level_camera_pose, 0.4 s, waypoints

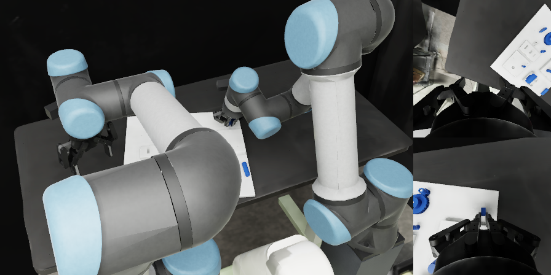R 75 936 1079, -9 90 43, 98 0 21, 11. L -280 766 732, 0 100 0, 72 0 69, 85. Camera 974, 0 68 73, 100 0 0
R519734520491590543598500521011 L430691433500600500572500569085

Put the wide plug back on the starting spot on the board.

R519735520491590543598500521000
